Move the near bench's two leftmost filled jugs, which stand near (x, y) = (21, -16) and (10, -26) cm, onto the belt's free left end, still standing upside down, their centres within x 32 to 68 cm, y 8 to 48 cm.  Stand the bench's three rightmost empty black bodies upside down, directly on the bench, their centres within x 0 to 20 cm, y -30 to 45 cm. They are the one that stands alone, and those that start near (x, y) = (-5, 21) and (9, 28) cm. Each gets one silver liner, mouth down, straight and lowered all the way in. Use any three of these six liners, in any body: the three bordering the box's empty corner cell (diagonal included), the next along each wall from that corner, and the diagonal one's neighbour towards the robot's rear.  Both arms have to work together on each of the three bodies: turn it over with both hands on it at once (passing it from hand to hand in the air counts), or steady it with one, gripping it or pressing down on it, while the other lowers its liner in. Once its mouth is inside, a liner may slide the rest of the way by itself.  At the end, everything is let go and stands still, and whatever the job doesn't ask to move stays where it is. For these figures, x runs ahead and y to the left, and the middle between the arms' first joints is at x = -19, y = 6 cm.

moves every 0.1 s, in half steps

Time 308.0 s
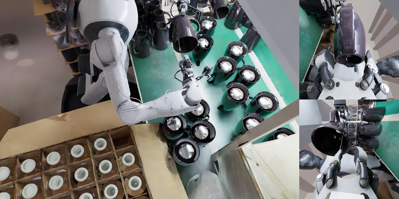C563 R548705421492501600500600499036e478698335 L545690464490499401500400501089e488672571

R499498504
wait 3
R498500527
R496500551
R489498564
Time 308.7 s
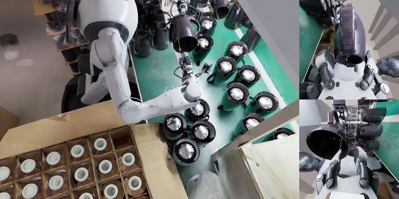C563 R548705428493501600500600499036e478699336 L545690464490499401500400501089e488672571

R489498564
R491498550
R493496537
R497498521502498500463
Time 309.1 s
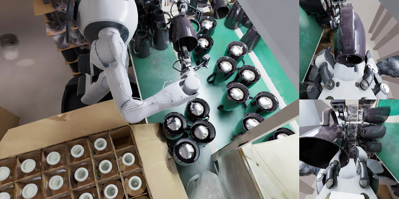C563 R546705437492501600500600499030e480702339 L545690464490499401500400501089e488672571

R497498509502498500463
R500500500500500500476
R502500498500500500495
R502500500500500500495
R502500500500500500495
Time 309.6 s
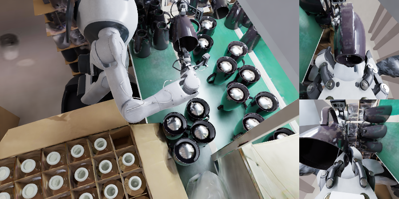C563 R546705437491500600501600500006e480702339 L545690464490499401500400501089e488672571

L498502502500500500515
L498502502500500500515
L500502500500500500513
hold
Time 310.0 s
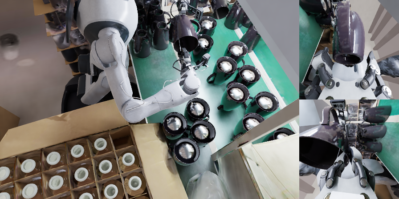C563 R546705437492501600500600499006e480702339 L545690465490499400500400501103e487672572

hold
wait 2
R502502471498498498495 L498500529
R504504443493496497495 L494500555
R509512436480494491495 L495510572508502497500
